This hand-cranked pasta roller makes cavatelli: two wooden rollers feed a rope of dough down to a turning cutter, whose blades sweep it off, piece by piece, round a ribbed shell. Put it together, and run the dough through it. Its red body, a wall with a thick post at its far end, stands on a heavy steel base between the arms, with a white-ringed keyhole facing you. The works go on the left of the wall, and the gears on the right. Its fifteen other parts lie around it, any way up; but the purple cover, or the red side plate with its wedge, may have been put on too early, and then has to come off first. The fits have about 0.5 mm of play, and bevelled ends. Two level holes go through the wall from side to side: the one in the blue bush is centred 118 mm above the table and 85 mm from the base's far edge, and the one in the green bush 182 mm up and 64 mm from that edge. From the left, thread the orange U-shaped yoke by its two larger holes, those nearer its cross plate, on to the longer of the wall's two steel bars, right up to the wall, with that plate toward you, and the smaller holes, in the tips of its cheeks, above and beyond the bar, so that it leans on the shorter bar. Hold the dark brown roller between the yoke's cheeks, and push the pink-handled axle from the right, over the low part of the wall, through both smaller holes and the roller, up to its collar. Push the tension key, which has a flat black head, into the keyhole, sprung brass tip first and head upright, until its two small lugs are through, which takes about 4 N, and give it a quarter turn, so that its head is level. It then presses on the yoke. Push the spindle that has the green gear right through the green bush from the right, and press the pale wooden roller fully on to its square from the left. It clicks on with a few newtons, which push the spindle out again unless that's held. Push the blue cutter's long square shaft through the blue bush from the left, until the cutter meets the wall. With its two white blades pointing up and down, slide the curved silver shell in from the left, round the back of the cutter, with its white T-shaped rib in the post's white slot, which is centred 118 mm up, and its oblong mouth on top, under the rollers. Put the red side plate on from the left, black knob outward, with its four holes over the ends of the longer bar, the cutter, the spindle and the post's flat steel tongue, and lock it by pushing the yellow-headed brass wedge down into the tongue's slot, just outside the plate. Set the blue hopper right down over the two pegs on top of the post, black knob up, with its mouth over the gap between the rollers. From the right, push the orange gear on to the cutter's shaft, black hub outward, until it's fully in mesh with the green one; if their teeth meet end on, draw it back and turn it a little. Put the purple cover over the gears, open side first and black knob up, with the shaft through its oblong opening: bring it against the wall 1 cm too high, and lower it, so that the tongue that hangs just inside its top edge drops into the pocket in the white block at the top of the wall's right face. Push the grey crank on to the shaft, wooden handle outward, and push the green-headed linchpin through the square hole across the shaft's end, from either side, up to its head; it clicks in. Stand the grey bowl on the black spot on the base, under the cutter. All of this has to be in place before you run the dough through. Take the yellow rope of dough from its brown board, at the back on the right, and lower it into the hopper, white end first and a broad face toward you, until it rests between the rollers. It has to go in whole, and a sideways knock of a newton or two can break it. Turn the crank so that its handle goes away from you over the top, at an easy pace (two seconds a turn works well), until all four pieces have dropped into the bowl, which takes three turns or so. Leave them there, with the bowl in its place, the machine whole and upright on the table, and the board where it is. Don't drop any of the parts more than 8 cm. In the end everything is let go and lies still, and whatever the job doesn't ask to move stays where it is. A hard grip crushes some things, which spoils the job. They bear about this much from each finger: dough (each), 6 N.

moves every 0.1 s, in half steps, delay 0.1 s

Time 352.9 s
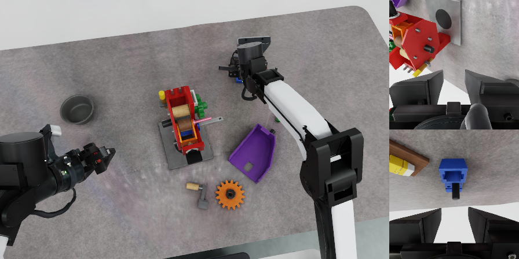C568 R538675382505566575400499507038 L451639292537574556417553484030

L463508474511514541500
L467508479507512538500
L474506485506508530500
L478506488504506524500
L478504490504506520500
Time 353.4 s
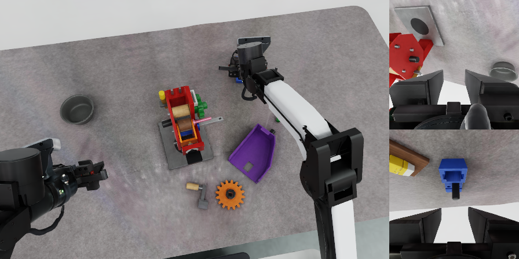C568 R538675382505566575400499507038 L445641286522579558405530495030

L481504491504506520500
L481502491503504518500
L484500494502502514500
L484502494502504514500
L484502494502504516500
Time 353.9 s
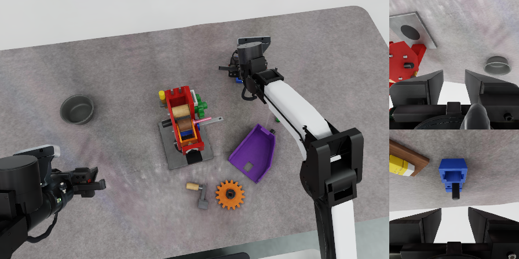C568 R538675382505566575400499507038 L441642283515580558402518501030

L488500496503502512500
L491500499502500506500
L496500502
L496498502
L494498502
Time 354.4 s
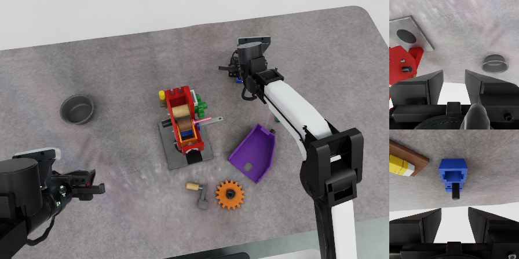C568 R538675382505566575400499507038 L440642283513580558401514502030

L494498502
L496498502
L497498503
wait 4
R497508503
R493518505
R493530514501500497500
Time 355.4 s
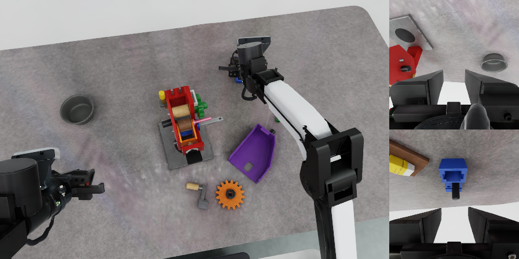C568 R538675382505566575400498507038 L440642283512580559401514502030

R493538520
R495532515
R498522516
R499516518
R500520515
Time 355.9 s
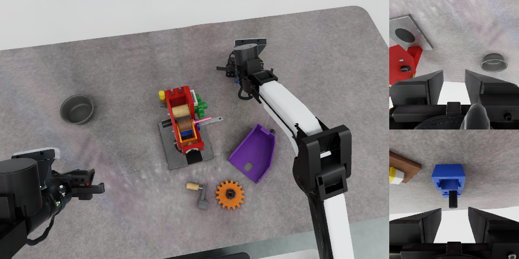C568 R537680386505564576400498508038 L440642283512580559401514502030

R502522510
R502522510
R500520511
R499522507
R500522504
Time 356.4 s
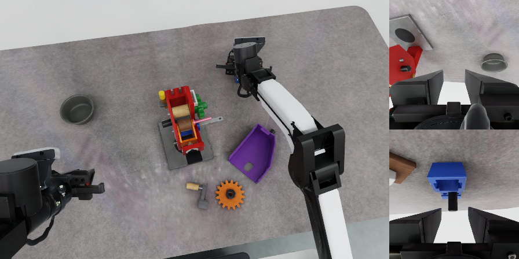C568 R537682389506564577400499508038 L440642283512580559401514502030

R500518504
R499514503
R497512499
R497512497
R497514497
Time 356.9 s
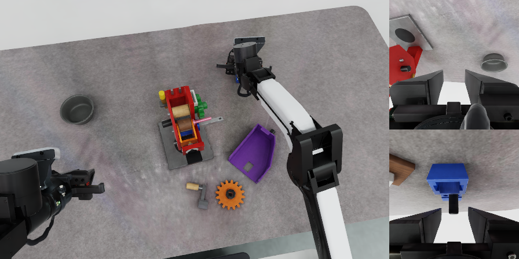C568 R537683390506564576400499508038 L440642283512580559401514502030

R499514498
R499510498
R497506499
hold
hold
R500500500500500500461
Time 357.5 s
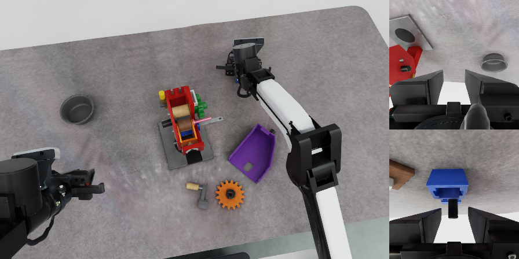C568 R537685390505565576400499508038 L440642283512580559401514502030

R500500500500500500461
R500500500500500500477
R500500500500502500487
R500500500500502500487
R502500499500502500487
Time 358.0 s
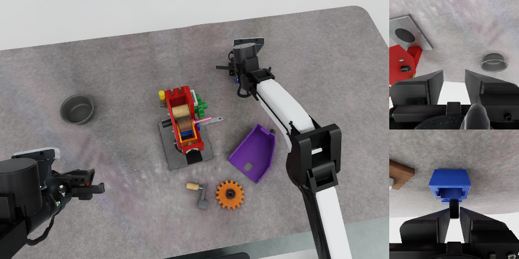C568 R537685390505565575400499508014 L440642283512580559401514502030

hold
hold
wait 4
R500492500
R500486500
R495468498500498500490
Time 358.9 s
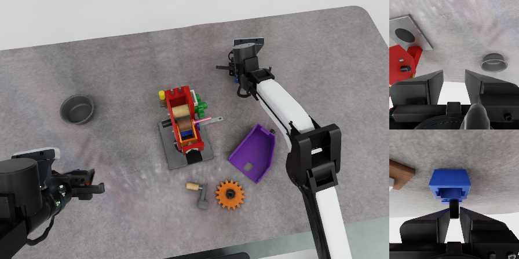C568 R538685390506566575400500508014 L440642283512580559401514502030

R488450498503498503490
R462432492506494508490
R439416489511490515490
R415414477512484523490
R405418470511482526490
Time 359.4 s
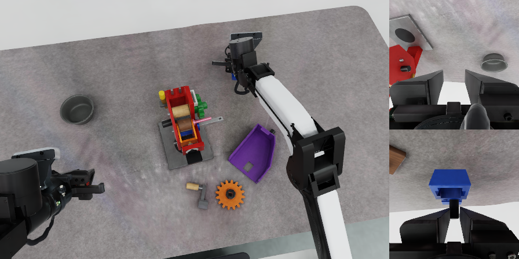C568 R531675387501565576400495505014 L440642283512580559401514502030

R406420466511482528490
R407416463511482528490
R409412462510480528490
R410410460510480528490
R412414454509480527490
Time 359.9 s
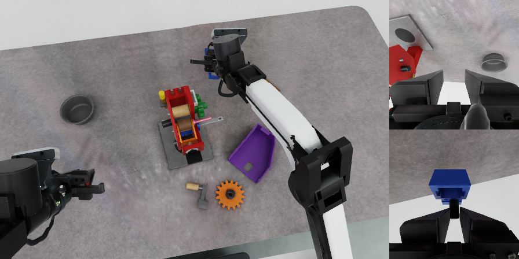C568 R509660377478560577403476491014 L440642283512580559401514502030

R413414452507480527490
R416412448507478527490
R419412445504478526490
R420412442504476526490
R420416438504476524490
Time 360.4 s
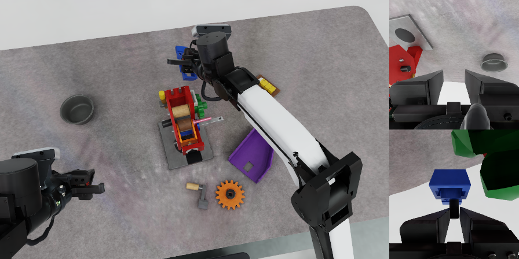C568 R488643364454552572413457475014 L440642283512580559401514502030

R421416435501476523490
R422416433501474523490
R434428434500476520490
R443436441499478518490
R453442448500480515490
